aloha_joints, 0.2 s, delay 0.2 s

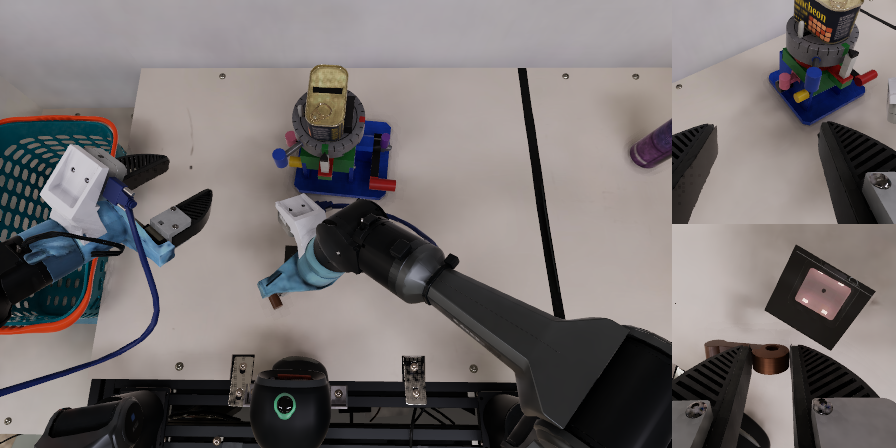R joints 48 102 -67 19 49 10, 203 37 55, -6 33 -94, 43 -84 -32, 26. L joints 10 62 -37 -67 44 87, 310 183 203, 67 -53 -52, -61 -79 2, 68. Camera 109 -27 685, 29 1 -96, 1 -100 -1
[0.167, 1.089, -0.654, -1.169, 0.770, 1.526, 0.73, 0.831, 1.784, -1.169, 0.340, 0.848, 0.183, 0.28]

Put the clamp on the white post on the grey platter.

[-0.151, 1.059, -0.740, -0.777, 0.501, 1.315, 0.66, 0.570, 1.690, -1.177, 0.594, 0.987, 0.101, 0.00]
